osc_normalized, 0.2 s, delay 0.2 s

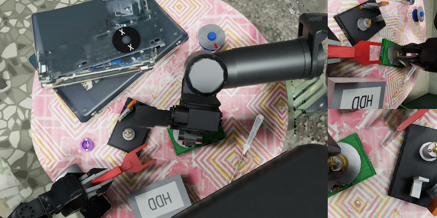R 235 -68 69, 0 0 -100, 85 -53 0, 32. L 220 174 95, 5 -76 -65, -100 -7 0, 20. Camera 153 42 910, 19 -9 -98, -44 -90 0

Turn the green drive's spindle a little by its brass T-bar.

[0.010, 0.009, 0.004, 0.004, -0.003, 0.005, 0.78, 0.000, 0.000, 0.000, 0.000, 0.000, 0.000, 0.84]
